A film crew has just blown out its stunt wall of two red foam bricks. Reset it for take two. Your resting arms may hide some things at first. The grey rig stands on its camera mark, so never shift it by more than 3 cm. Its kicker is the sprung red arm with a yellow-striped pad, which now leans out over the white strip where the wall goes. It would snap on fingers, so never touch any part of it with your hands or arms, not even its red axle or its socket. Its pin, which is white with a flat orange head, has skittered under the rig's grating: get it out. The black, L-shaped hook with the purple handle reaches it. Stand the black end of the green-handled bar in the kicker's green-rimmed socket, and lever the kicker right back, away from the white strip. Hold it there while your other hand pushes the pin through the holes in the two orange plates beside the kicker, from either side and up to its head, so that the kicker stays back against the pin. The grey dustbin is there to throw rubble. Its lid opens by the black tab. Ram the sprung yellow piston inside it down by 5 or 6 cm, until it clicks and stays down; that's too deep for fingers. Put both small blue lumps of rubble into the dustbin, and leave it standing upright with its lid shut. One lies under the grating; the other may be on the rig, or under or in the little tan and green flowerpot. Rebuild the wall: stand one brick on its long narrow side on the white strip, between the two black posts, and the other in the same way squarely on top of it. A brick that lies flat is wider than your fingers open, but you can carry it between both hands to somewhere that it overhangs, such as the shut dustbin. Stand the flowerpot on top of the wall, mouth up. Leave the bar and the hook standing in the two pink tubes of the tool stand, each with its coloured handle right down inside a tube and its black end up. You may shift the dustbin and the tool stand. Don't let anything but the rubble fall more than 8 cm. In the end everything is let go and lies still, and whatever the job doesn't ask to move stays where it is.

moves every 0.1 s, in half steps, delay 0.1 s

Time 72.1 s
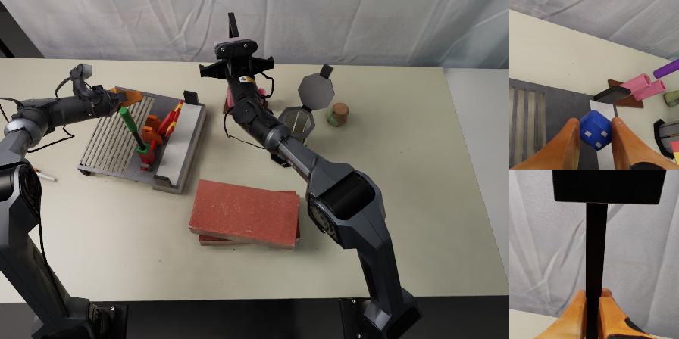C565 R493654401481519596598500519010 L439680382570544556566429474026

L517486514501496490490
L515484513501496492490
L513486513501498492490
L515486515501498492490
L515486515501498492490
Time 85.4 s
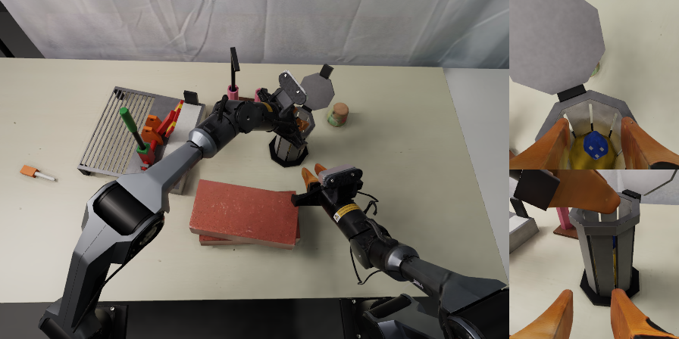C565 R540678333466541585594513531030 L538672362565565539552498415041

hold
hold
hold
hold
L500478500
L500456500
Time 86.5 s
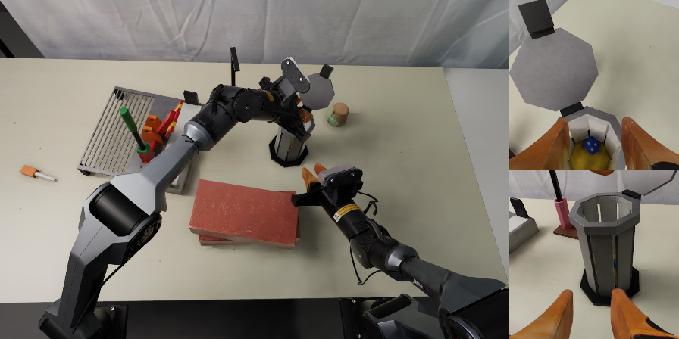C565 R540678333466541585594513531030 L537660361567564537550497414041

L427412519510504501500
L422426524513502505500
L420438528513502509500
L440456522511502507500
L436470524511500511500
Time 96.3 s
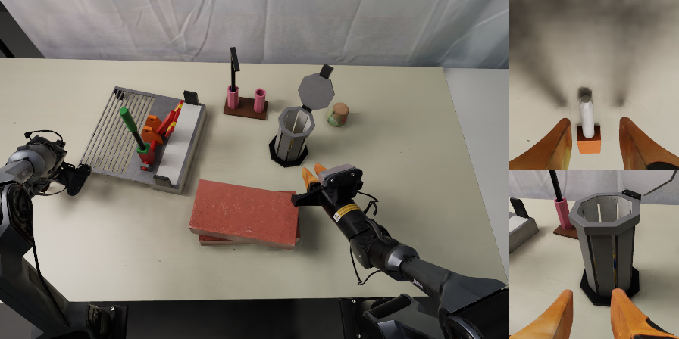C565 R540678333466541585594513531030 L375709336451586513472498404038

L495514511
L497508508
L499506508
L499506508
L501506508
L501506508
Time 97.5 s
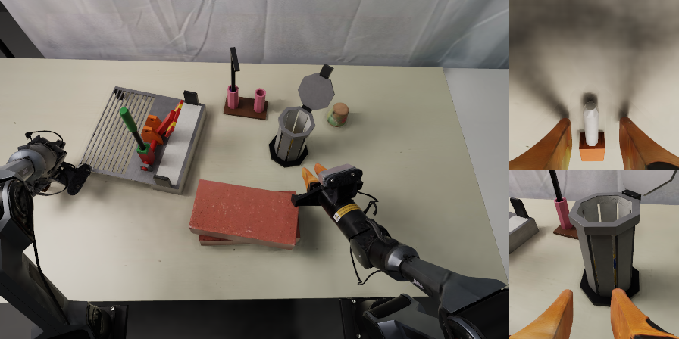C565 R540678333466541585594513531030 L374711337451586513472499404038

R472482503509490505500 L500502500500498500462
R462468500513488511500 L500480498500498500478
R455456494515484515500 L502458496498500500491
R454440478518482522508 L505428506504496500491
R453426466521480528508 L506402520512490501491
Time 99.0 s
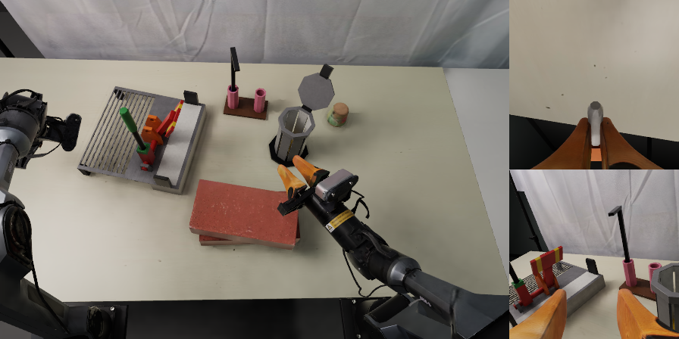C565 R523657327442508581580525554040 L381679349454585525494525403009

R475488508506494501500 L560426522526486477491
R486494505 L566428522526486473491
R494498505 L564432522524488476491
R494500505 L570434521522490474491
R494500505 L576434519521490470491
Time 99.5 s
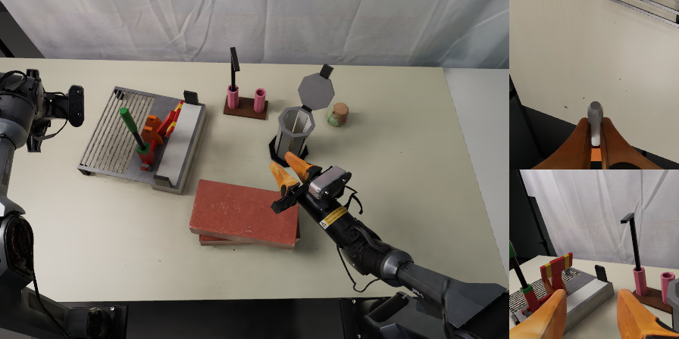C565 R520655327440505580578524558040 L391668354462587532507538408009

R494500505 L574440515519492472491
R496498502 L578442515519494470491
L582442514519494468491
L580444513519494468491
L584446512517494466491
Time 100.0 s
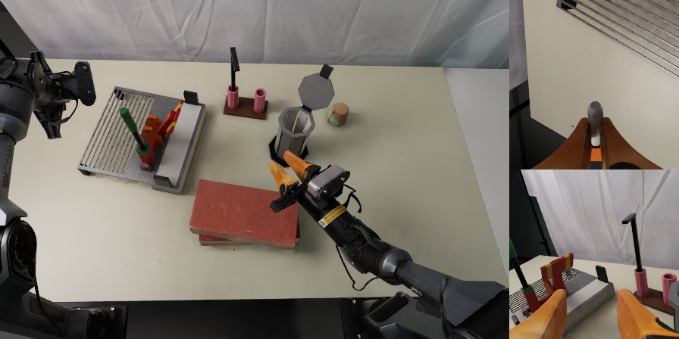C565 R519655328439504579578524558040 L405658359477588541522546414009

L589446510517496464491
L587448508515496466491
L591450507513498465491
L593450507513498465491
L591452505511498465491
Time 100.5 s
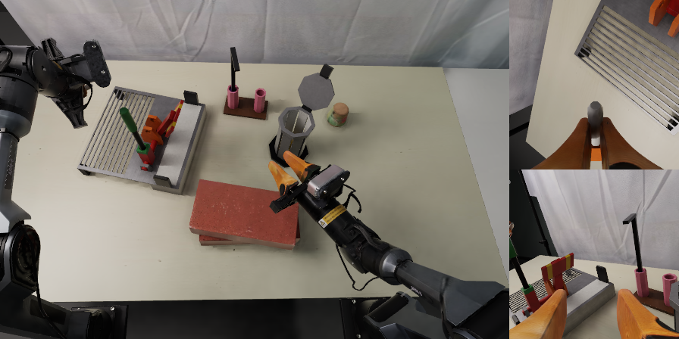C565 R519655328439504579578524558040 L420651362493588548536547419009

L595456501511498463491
L598456499509500463491
L594458499507500463491
L598458497507500463491
L600460495502500462491
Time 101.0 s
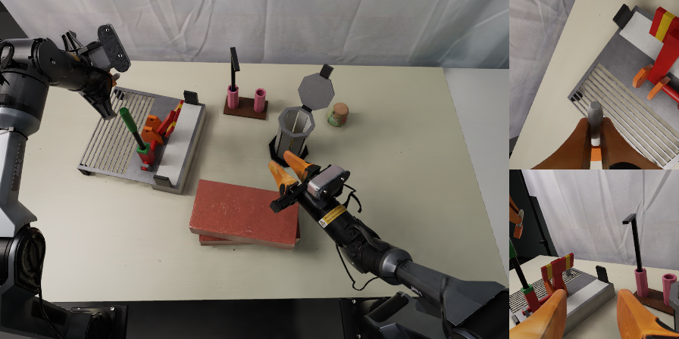C565 R519655328439504579578524558040 L437645363512585551547541422009

L598464493503500464491
L600466491501500464491
L601472488496500462491
L600472491496500462491
L599476489494500462491
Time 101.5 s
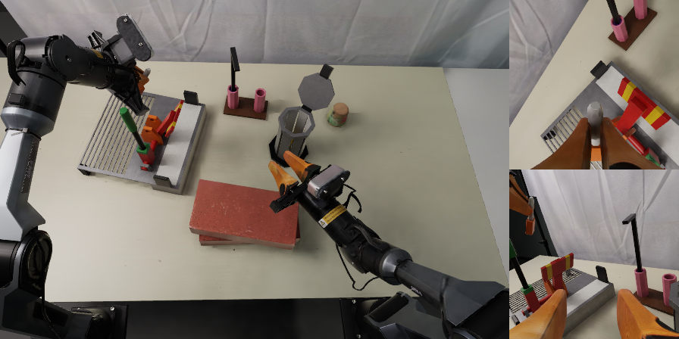C565 R519655328439504579578524558040 L455641362529581551557528423009

L601480484492500463491
L599480485493498465491
L601482482493498465491
L600486478491498465491
L598490477487498465491
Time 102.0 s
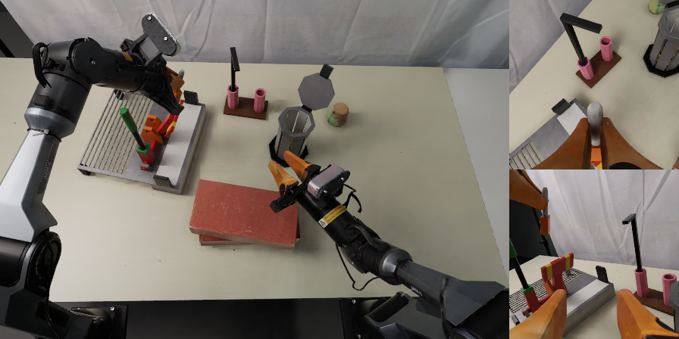C565 R519655328439504579578524558040 L473639360546576546562510422009

L598496473483498467491
L597500469483496469491
L597502465481496470491
L570498475488498477491
L568500473486498479491
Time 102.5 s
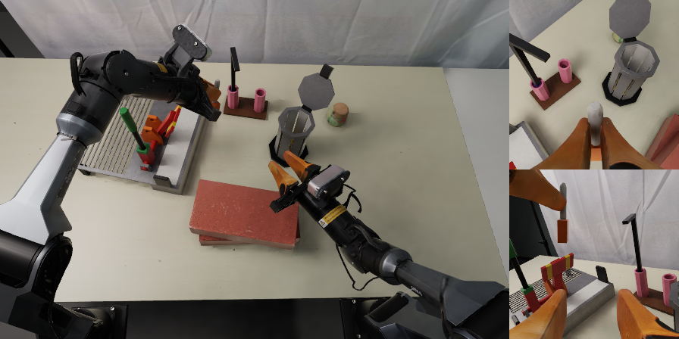C565 R519655328439504579578524558040 L491640354558572539564489424010

L571502467484498477491
L575506463482496478491
L565504468486498481491
L555502471488498483491
L548500475489498485491
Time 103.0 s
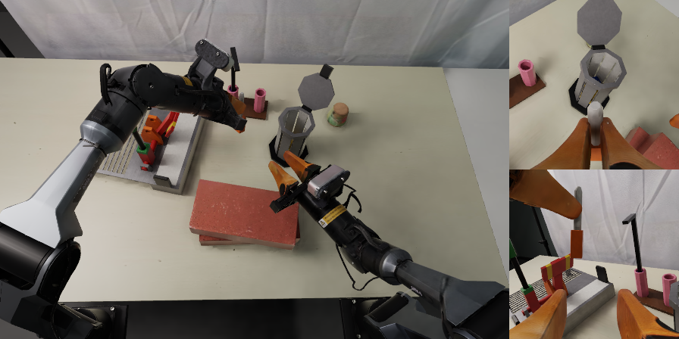C565 R519655328439504579578524558040 L502643349564569533564475427010

L542500476491496487491
L538498478491498489491
L532498481493498491491
L527492483495500490491
L525494486497500492491
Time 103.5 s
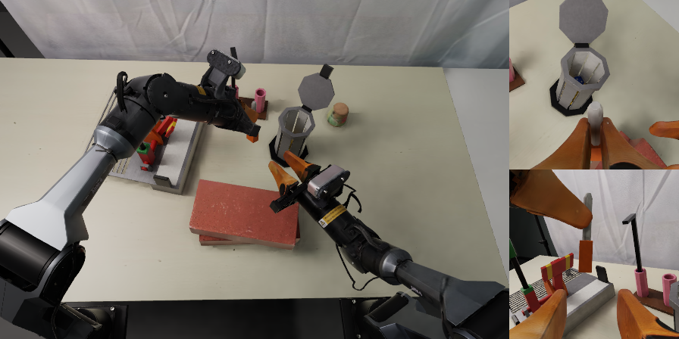C565 R519655328439504579578524558040 L509645345567568529564467431010

L523494486497500492491
L525496484495498492491
L525496484495498492491
L521494486497500492491
L515492491499500494491
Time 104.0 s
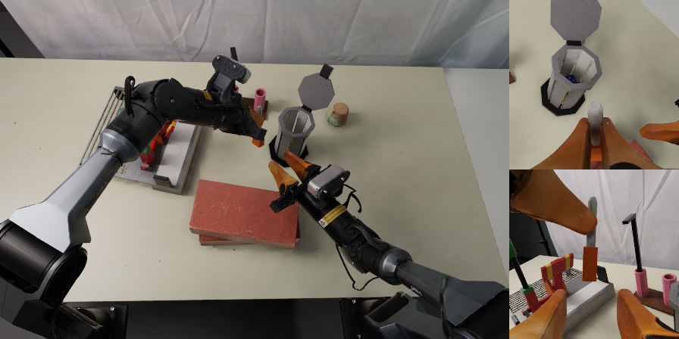C565 R519655328439504579578524558040 L512646343568568528564464432010

L511490493
L511488493
L511488493
L509488493
L508490495
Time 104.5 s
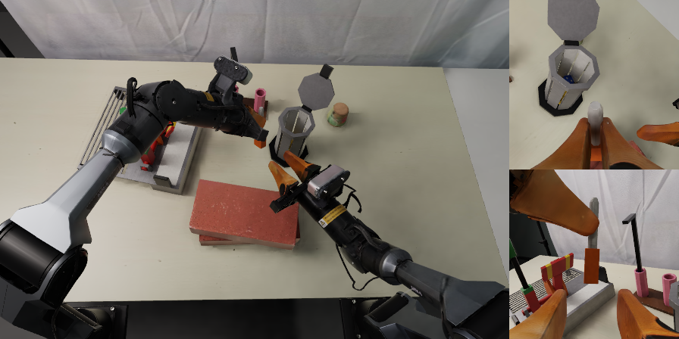C565 R519655328439504579578524558040 L513646343568567528564463432010

L506490497
L502492498
L500494498
L500494498
L500496500
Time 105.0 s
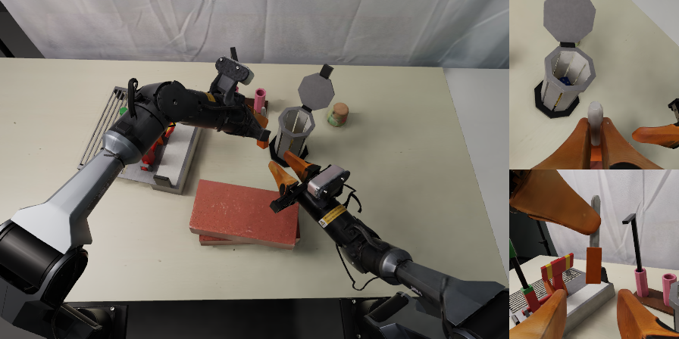C565 R519655328439504579578524558040 L514645343569567528563462432010

hold
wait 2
R488500517
R477500530498502498500
R479500528
R480502524
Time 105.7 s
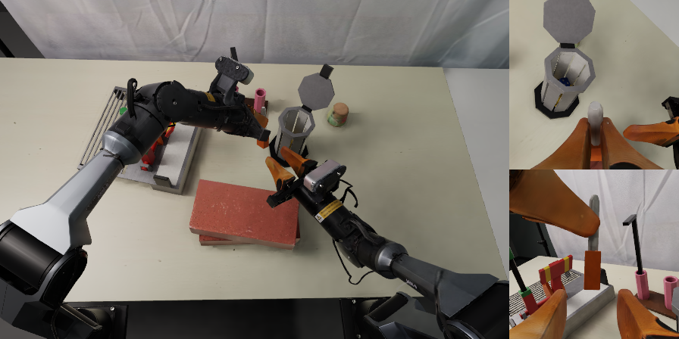C565 R517655331439505579578524558040 L514645343569566528563462432010

R482504524498500498500
R482504524
R486504517
R487504513
R487504511
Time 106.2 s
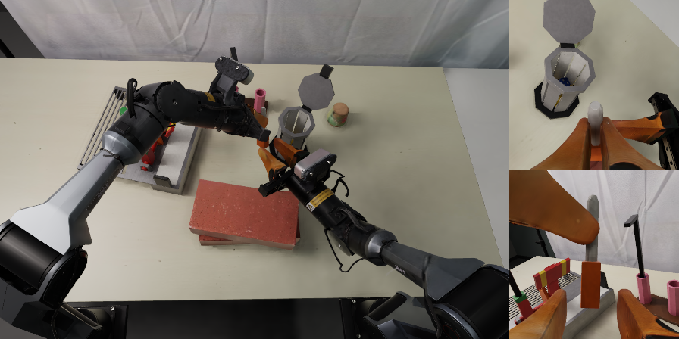C565 R514655335440506579578524558040 L514645343569566528563462432010

R487502511
R487502511
R487502513
R491502509
R494502505
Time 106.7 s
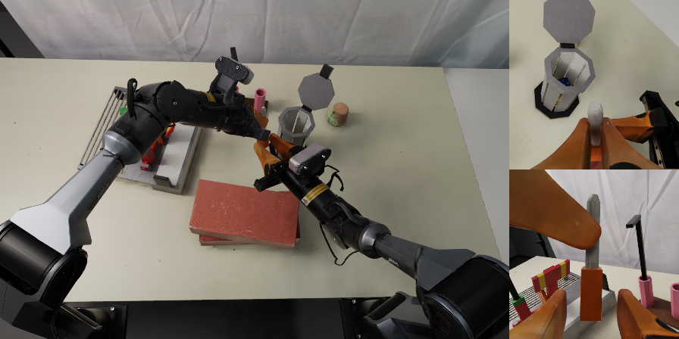C565 R512655338439506579578524558040 L514645343569566528563462432010

hold
R498502500498502500461
R500502500500502500461
R500502500500502500476
R500500500500500500487
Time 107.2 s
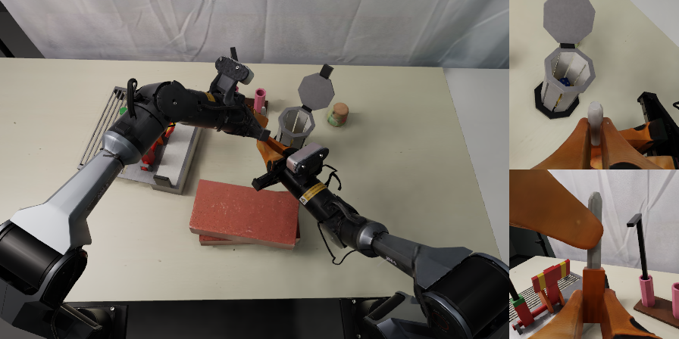C565 R511655338439507579578524558014 L514645343569566528563462432010

R502500502500500500487
R502500500500500500487
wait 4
L500500500498500500522
L500500500500500500522
L500500498500500500516
hold
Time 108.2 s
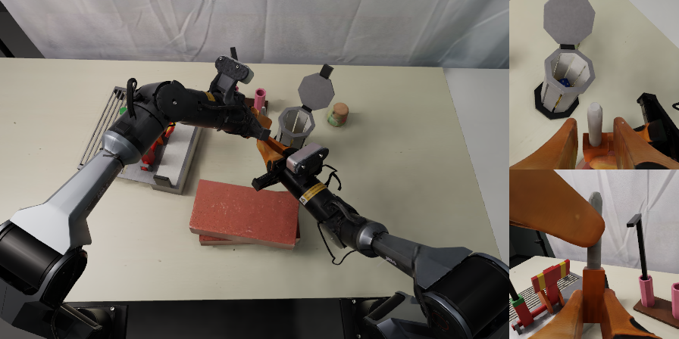C565 R511655338440507579578524558014 L514645343569566528563462432030

hold
hold
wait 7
L487488495
L475478490
L460464484
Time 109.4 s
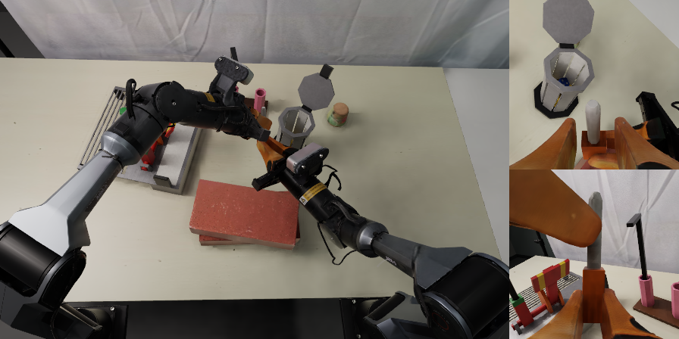C565 R511656338440507579578524557015 L513644342570566528563462432031

L446456479
L446460483
L452468484
L455488492502494502500
L454502498508490503500
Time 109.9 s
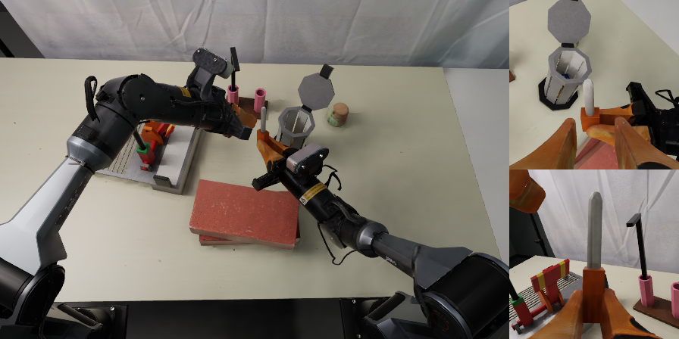C565 R511656338440507579578524557015 L505635338570565529563462432031

L442518504518480504500
L431528511526474504500
L423534513532470503505
L421536516536468503505
L423536513536466501500
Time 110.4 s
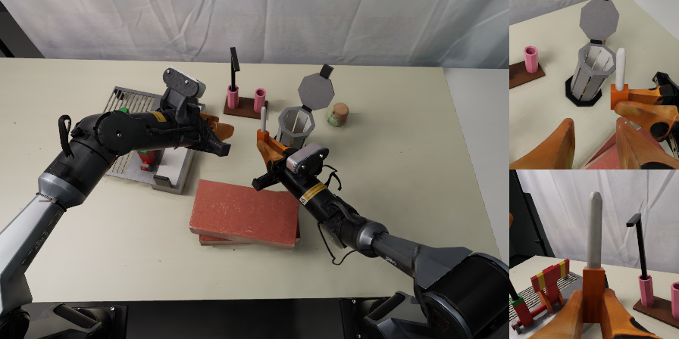C565 R511656338440507579578524557015 L494640336564562546573472437034

L423534511534464499500
R488508503492500501490 L423532509532464499500
R478516504482498502490 L420530508530462501500
R452526507470496503490 L418526504530462503505
R434534506460494504490 L416522500528462503505
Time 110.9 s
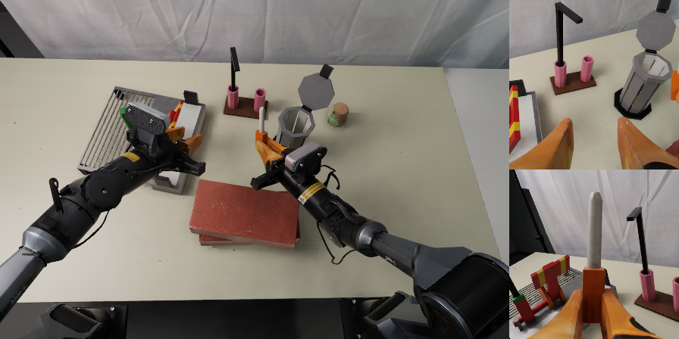C565 R509657339439511579578527557015 L477649336548549573587484453037

R420536506458492504490 L417514498527464506500
R416534504456494504490 L421508495524468504500
R430526503466496503490 L439502496520476504500
R430522501468496501490 L443496495518476504500
R428520501470496503490 L445494493519478506500
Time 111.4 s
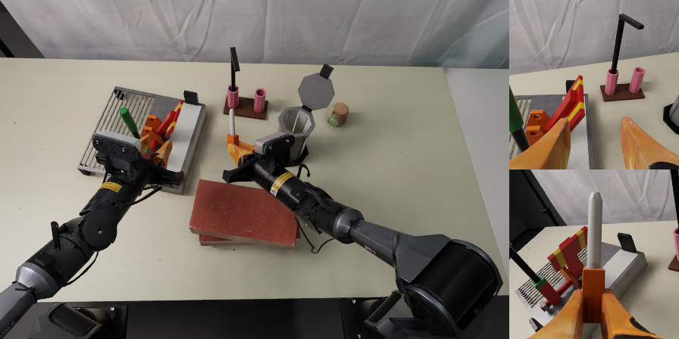C565 R495664339435530570575543551015 L462652335528537589596493472040

R428518501472498503490 L445494493516478504500
R450514499480498502490 L461494496512484503500
R460510500486498501490 L465490495512486503505
R466506501488500501490 L467488495512486503505
R466504501490500503490 L465488495512486503500
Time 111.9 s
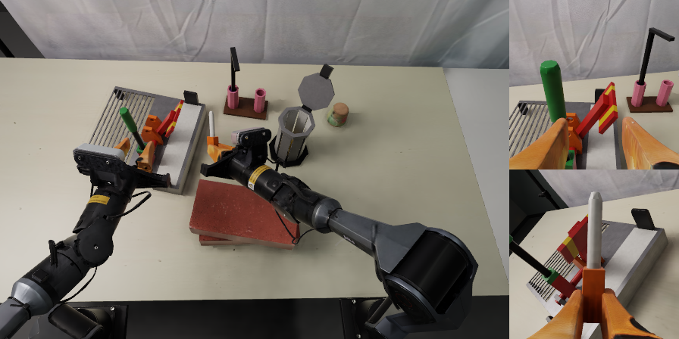C565 R484667339435540564574551544015 L453651334516528595599497484043

R470504499492500501490 L469488495510486501500
R474502498492500503490 L476490496508488501500
R482500500494500503490 L480490496506490501500
R488498499 L482490498506492501500
R492498499 L484490498506494503500
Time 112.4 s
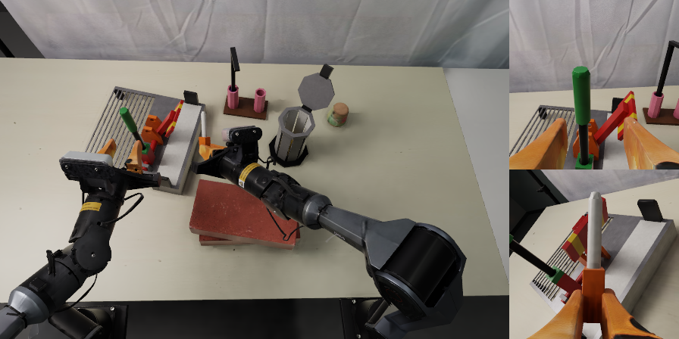C565 R480668339435543562574554541015 L447649333508522597600497493044

R492498499 L484490498508494503500
R492498499 L488494497506496503500
R492498499 L494496499
R494498499
R496498498 L502496502
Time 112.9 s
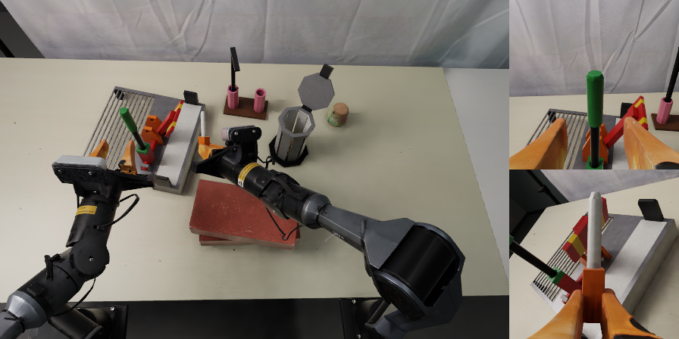C565 R480668339434542562574554541015 L445648332504519598600498496044

hold
hold
hold
hold
hold
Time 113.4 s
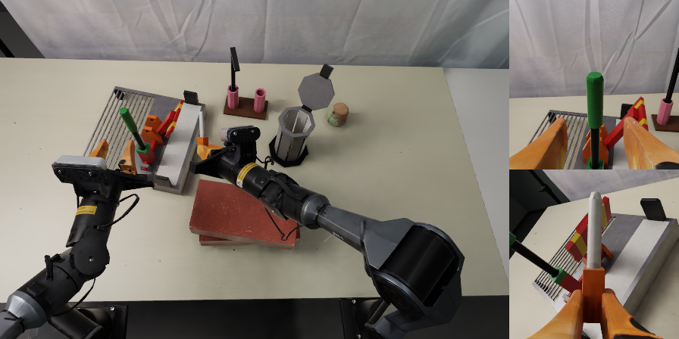C565 R479668339434542562573554541015 L445647332504519598600498496044

hold
hold
L500504520
L502506538
L501508552
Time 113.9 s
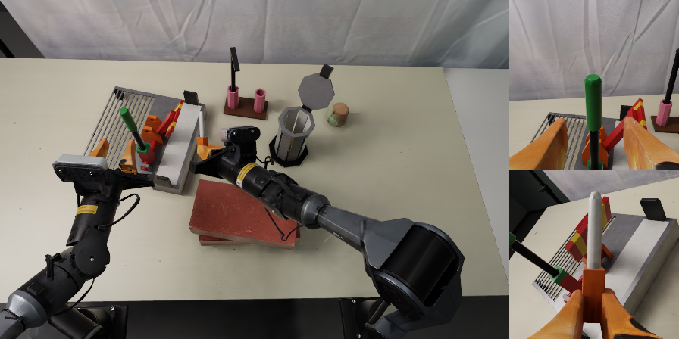C565 R479668339434542562573554541015 L445647333505518598600499495044

L502510560
L501510556
L501506552
L501506548
L498506546
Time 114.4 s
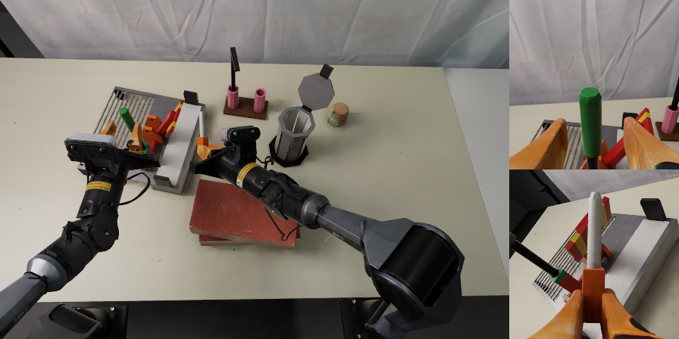C565 R479668339434542562573554541015 L446649344505519598600500495044

L497504530
L494500517
L493498509502498498460
L491498507502498498460
L492498505502498498471
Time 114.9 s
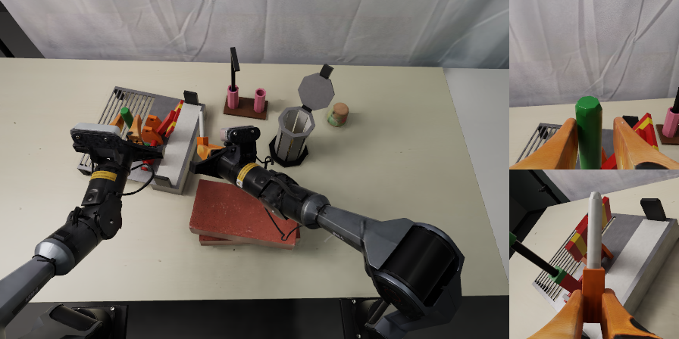C565 R479668339434542562573554541015 L446650348506519598600499494024

L496498504500500500482
L496498502500498498482
L496500502500498498482
L484500505499500492490
L473500507498500484490
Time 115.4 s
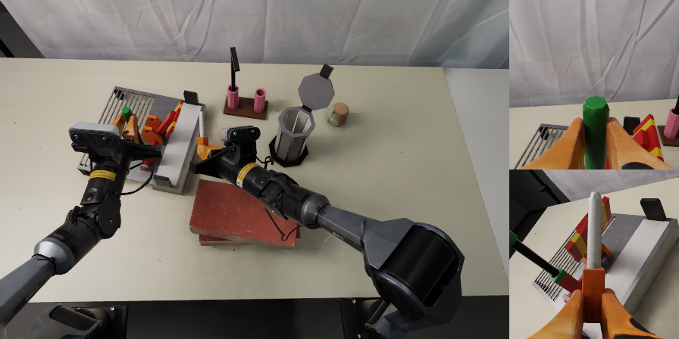C565 R479668339434542562573554541015 L446650348506519598600499494019

L455502510496500474490
L443506511493500467490
L433512512490498461490
L431516513490500459490
L429520513490500457490
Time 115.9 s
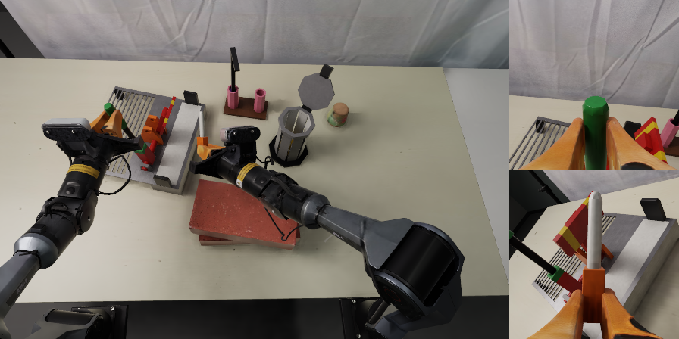C565 R479668339434542562573554541015 L436651351510521597598479494019

L429524513490498457490
L431528513490498457490
L433532512488498457490
L433538512488498457490
L435540512490498457490
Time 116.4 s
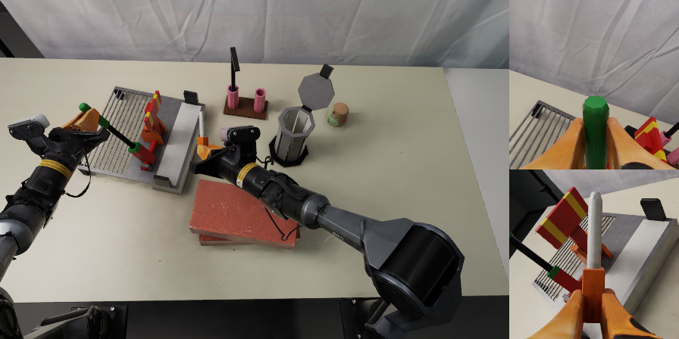C565 R479668339434542562573554541015 L423655354517523596587451496018

L439544512490498457490
L441548512490498457490
L443552509488496457490
L451550509488496461490
L463538508491496471490
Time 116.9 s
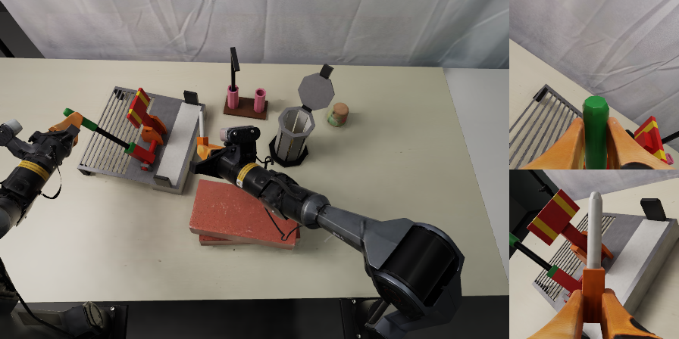C565 R479668339434542562573554541015 L412664356524522595569428500018

L470536505492496475490
L474534504494498476490
L476532504494498478490
L478528504494496480490
L482524504495496484490
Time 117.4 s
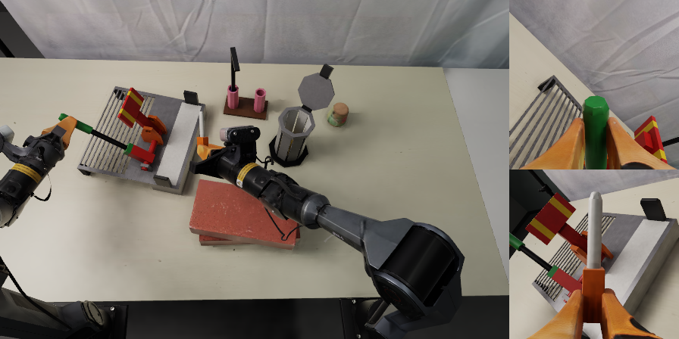C565 R479668339434542562573554541015 L407669357527521594557418502018

L484522502495496484490
L484522504493496487490
L484522504493496485490
L486520501495496486490
L490516501495496490490
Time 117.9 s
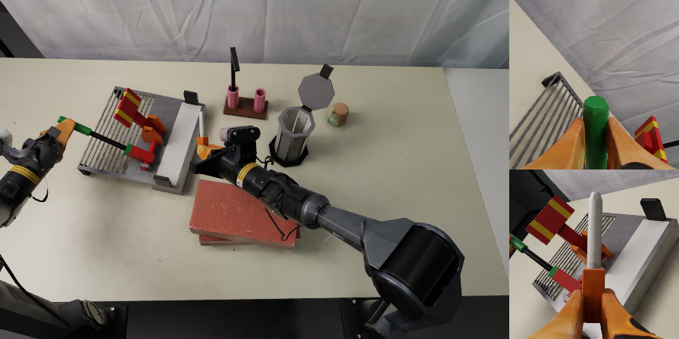C565 R479668339434542562573554541015 L405673357529521593550414504018

L492510501495496494490
L494508501495496494490
L494510501495496494490
L494508501495496494490
L494508501496496496490
L496506500
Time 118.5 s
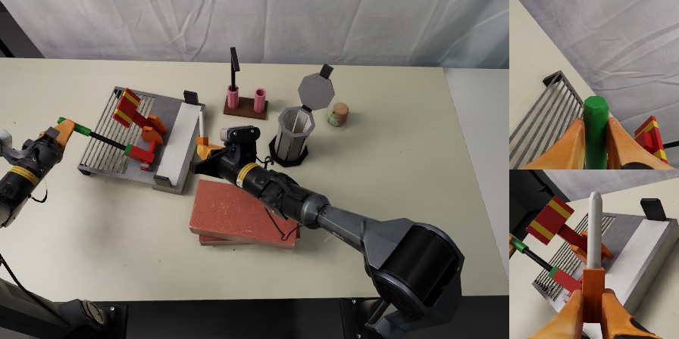C565 R479668339434542562573554541015 L404673357529521593549413504018

L496506500
L496504500
hold
hold
hold
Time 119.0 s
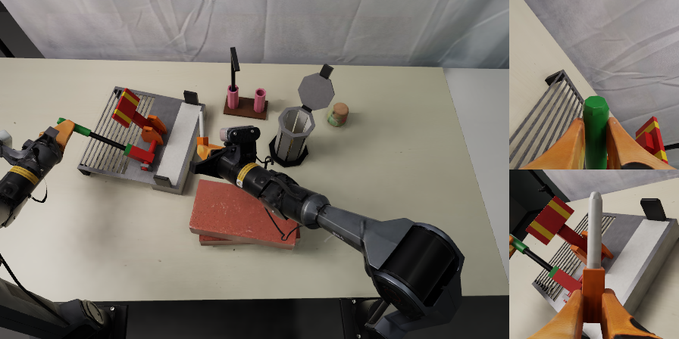C565 R479668339434542562573554541015 L404674357529522593548412506018

R487494513496500496490
R474488525491502495490
R464486527485504493490
R462488522481504494490
R456496504477502494490
R453502492476502496490
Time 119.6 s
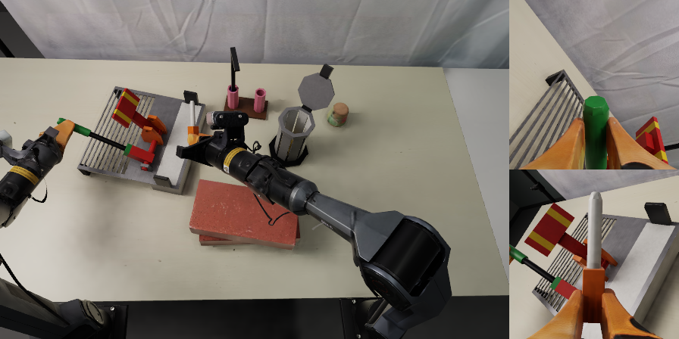C565 R473665344437549560576555535015 L404674357529522593548412506018

R443510473472502497490
R436514460466502499490
R455514466474502500490
R458518460476502500490
R453522454474506500490
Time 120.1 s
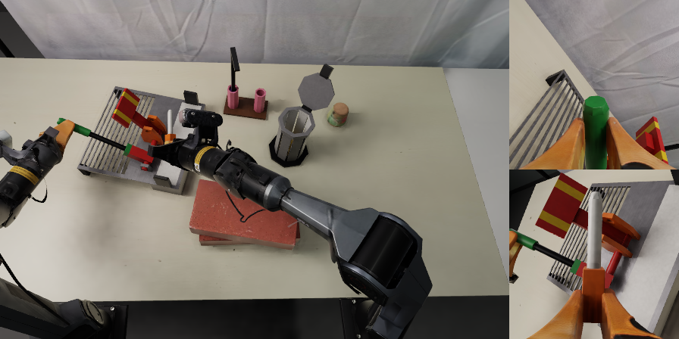C565 R461667338439560551577559524015 L404674357529522593547412506018

R445526445470508501490
R462520459478506500490
R462524461480506500490
R456530462478508500490
R456530462480510502490
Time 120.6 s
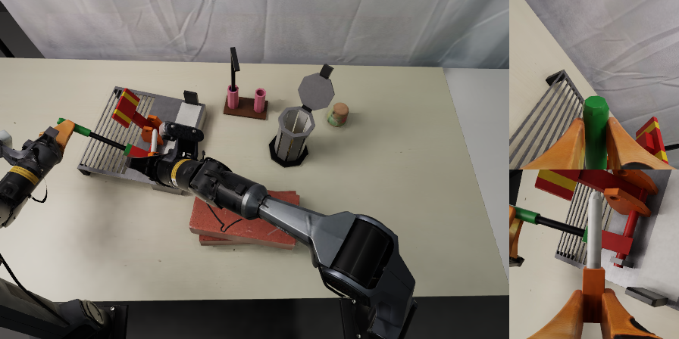C565 R452671329440568543578562510015 L404674357529522593547412506018

R459532468480510500490
R460534476482512500490
R463534493486514499490
R468534505488514499490
R474532523490516499490
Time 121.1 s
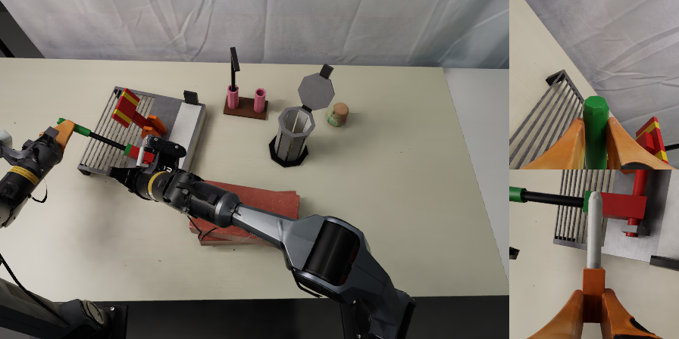C565 R442678324443573538578563496015 L404674357529522593548412506018

R477532532492516499490
R486520525496512498490
R495516531498510498490
R501512536500510498490
R502510540500510500490
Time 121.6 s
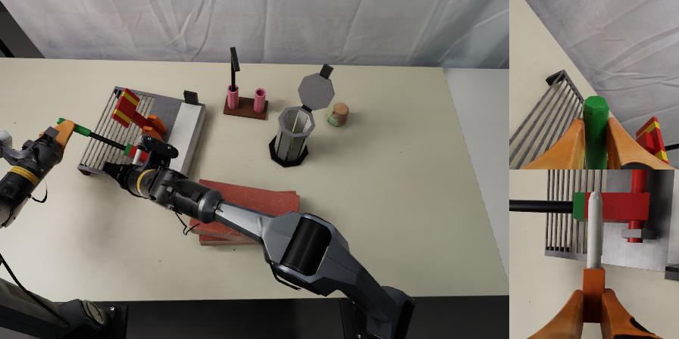C565 R437684328446575539577562487015 L404674357529522593548412506018

R506510538500510498490
R507506527500508498490
R508504523
R508500523
R508500525
